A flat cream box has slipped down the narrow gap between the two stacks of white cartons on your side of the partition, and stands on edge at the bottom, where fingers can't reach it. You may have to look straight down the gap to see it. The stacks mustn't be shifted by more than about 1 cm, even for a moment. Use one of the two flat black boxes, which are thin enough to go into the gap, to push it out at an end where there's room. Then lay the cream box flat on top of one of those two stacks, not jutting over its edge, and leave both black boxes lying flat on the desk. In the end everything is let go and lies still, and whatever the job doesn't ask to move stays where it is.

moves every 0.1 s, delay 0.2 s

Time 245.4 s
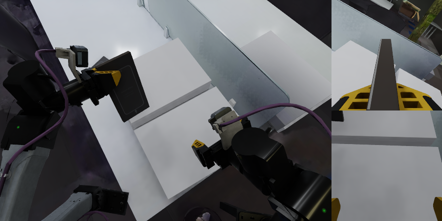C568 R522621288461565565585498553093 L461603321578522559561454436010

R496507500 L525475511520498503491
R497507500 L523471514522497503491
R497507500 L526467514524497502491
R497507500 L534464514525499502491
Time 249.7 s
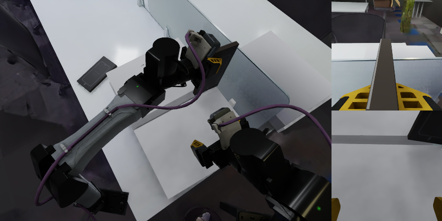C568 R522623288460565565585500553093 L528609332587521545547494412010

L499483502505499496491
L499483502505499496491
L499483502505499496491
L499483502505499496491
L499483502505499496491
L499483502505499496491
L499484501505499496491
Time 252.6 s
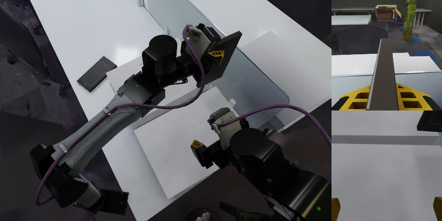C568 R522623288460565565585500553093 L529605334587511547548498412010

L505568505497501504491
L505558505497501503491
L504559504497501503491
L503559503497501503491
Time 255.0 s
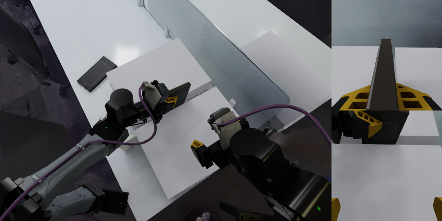C568 R522623288460565565585500553093 L494637317584524549550499414010

L469533474490503509491
L469535474489503509491
L470536474489503509491
L466538473488502510491
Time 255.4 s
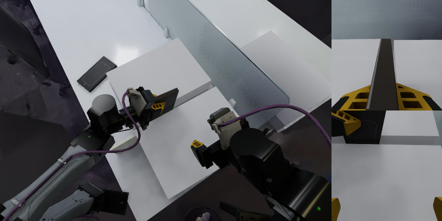C568 R522623288460565565585500553093 L486636312584525548550500413010

L466539472488502510491
L481530483487501510491
L496521493487500510491
L503505498488500509491
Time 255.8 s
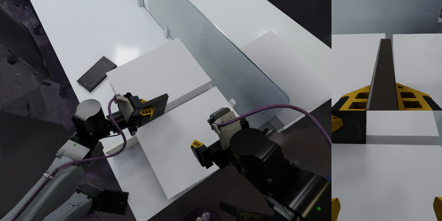C568 R522623288460565565585500553093 L477635307584527547549500413010

L504488499489500507491
L502472497491500505491
L500466496492501504491
L499467496491501504491
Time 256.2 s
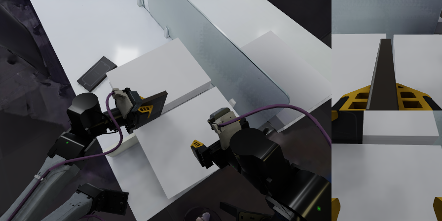C568 R522623288460565565585500553093 L478626308583531547550499413010

L499471496490501505491
L500476495491501504491
L499478494492502504491
L499499494490502505491
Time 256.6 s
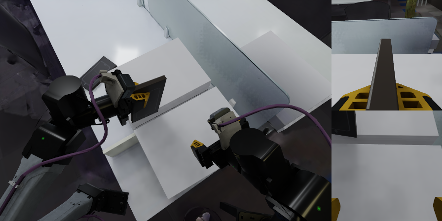C568 R522623288460565565585500553093 L479605309583528548550501413010

L500515495488502505491
L500528496487502506491
L501530497488502505491
L501526497490502504491
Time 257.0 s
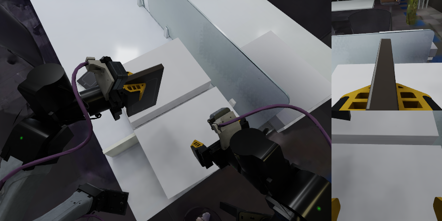C568 R522623288460565565585500553093 L478598308583528549550502413010

L501523497491502504491
L501523497491502504491
L501523497491502504491
L501522497491502504491
L501522497491502504491
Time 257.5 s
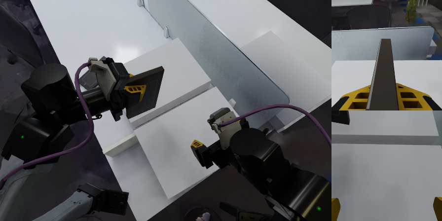C568 R522623288460565565585500553093 L478599308583529548550501413010

L501520498492502503491
L501517497494502502491
L501515497494502502491
L501515498494502502491
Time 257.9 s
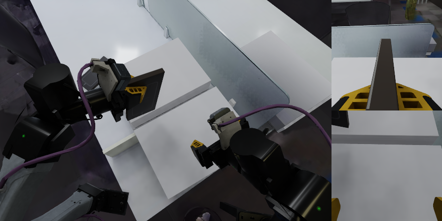C568 R522623288460565565585500553093 L478601308582531547550500413010

L501515497494502502491
L501515497494502502491
L501515497494502502491
L501515497494502502491
L501515497494502502491
L501514498495502502491
L502512498495501501491
L501510499497501501491
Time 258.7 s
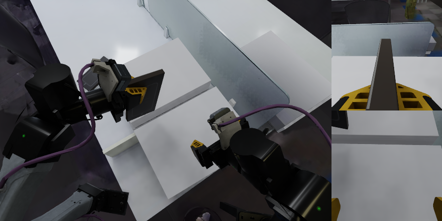C568 R522623288460565565585500553093 L478602307582533546550498413010

L501508498497501501491
L501508498
L501507499
L501506499
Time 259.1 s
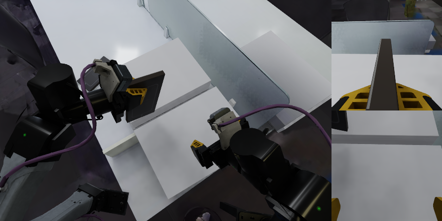C568 R522623288460565565585500553093 L478603307582534546550498413010

L502506499
L501505499
L501505499
L501505499
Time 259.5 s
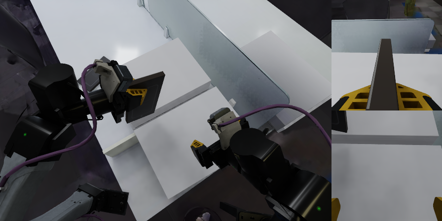C568 R522623288460565565585500553093 L478603307582535546550497413010

L501505499
L501505499
L501505499
L501505499
L501505499
L501504499
L501502499
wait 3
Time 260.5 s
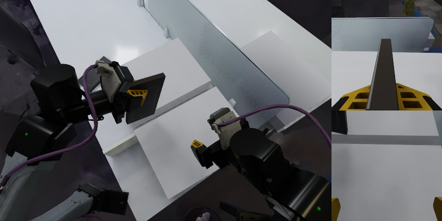C568 R522623288460565565585500553093 L478604307582536545549496413010

L487495500497496496491
L472490499493491493491
L470489499493490493491
L466484496491488491491
L464482495490487490491
L471484496492489491491
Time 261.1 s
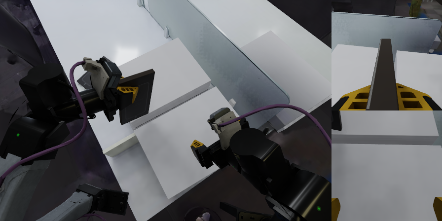C568 R522623288460565565585500553093 L470603309579535550557489418010

L469485498491488491491
L467485497490488490491
L472484497492490491491
L472489500491490491491
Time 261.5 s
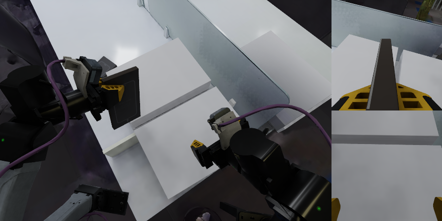C568 R522623288460565565585500553093 L460604311574537557566476429010

L474495502490492490491
L473498505489492490491
L468502507487491489491
L467503506486491488491
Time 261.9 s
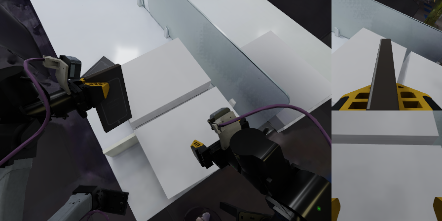C568 R522623288460565565585500553093 L449605313569537562572464441010

L473499503489492490491
L473498502489492489491
L471498502488492488491
L473498502490492489491
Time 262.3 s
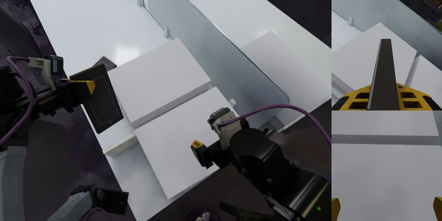C568 R522623288460565565585500553093 L439609316566540563574451454010

L473503503488492489491
L474507503488493489491
L476505503489494490491
L478512505488495490491
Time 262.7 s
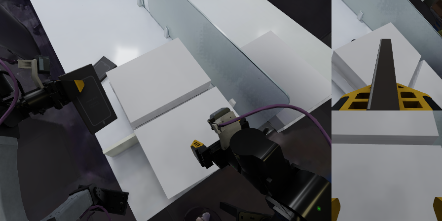C568 R522623288460565565585500553093 L429612319563542565573440469010

L481517505488497490491
L480522506488497490491
L478525507487497490491
L479526508488498491491
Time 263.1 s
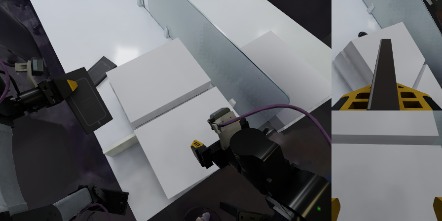C568 R522623288460565565585500553093 L421619322562546563569430483010

L480527508488498491491
L481527508488498492491
L481526508488497493491
L481527509487497494491
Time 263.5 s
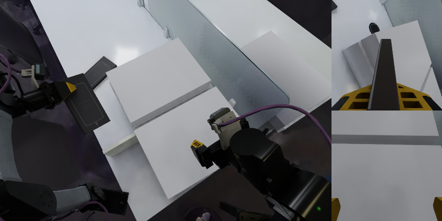C568 R522623288460565565585500553093 L413631325564550559563423497010

L485520506489497496491
L488523509489497497491
L491526513489497498491
L491532518488497498491
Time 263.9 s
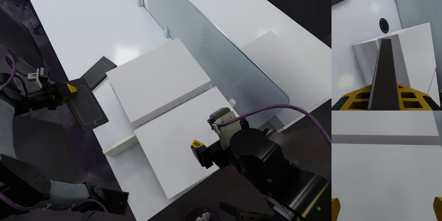C568 R522623288460565565585500553093 L408641329565553554559420507010

L493526516490497499491
L494527517490497499491
L496527518489497499491
L496534521486496498491
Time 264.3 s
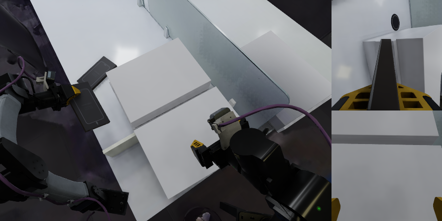C568 R522623288460565565585500553093 L406651332566557549556419518010

L496526516489496499491
L497528513490496499491
L497529512491497499491
L498536513490497499491
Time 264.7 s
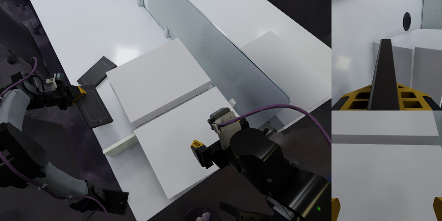C568 R522623288460565565585500553093 L406661336567560544554420528010

L500544510490498499491
L501544508493498499491
L501537505495498500491
L503537502496498500491
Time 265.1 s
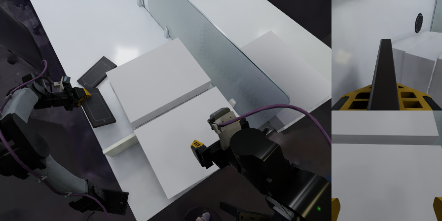C568 R522623288460565565585500553093 L406672340567562540552422534010

L504537502497498500491
L503531502497498500509
L502525501496499501500
L501510500495499502514
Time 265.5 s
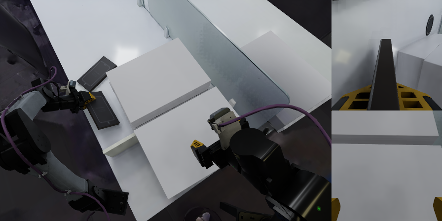C568 R522623288460565565585500553093 L407682340567562540551422536010

L503499498493499503512
L503496498491499507521
L502494500490499511514
L501494500488498514520
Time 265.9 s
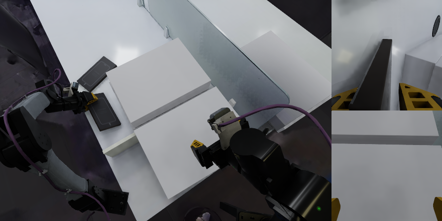C568 R522623288460565565585500553093 L407685340566565538553424537028

L499493499487498517512
L497497495485497518513
L494498494485497520507
L484495487488496514500
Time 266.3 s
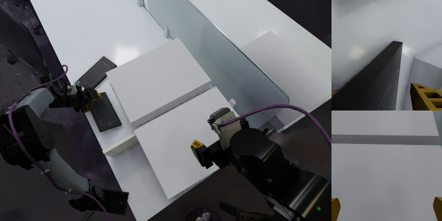C568 R522623288460565565585500553093 L409687341557576531563436543050

L474492481492496509500
L470488476495497505500
L465486474497498503500
L468477475498499503500
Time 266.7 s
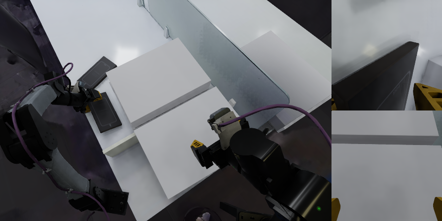C568 R522623288460565565585500553093 L405688339549583526568445549054

L473468478499501503500
L479450481499502503500
L482436483500502503500
L490449485499502502500
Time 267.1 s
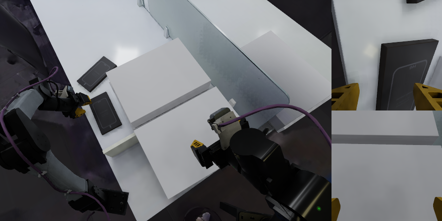C568 R522623288460565565585500553093 L395684334548584527567445551054

L498470485497502501500
L505490486494502500500
L505496488494501499500
L503496490495501500500
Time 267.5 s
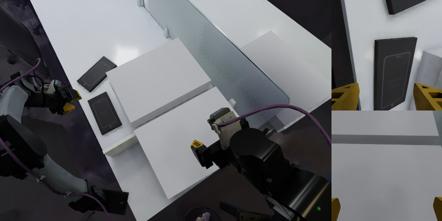C568 R522623288460565565585500553093 L392673333547584529568445548054

L502496491496501500500
L502496491496501500500
L502496491496501500500
L502496491496501500500
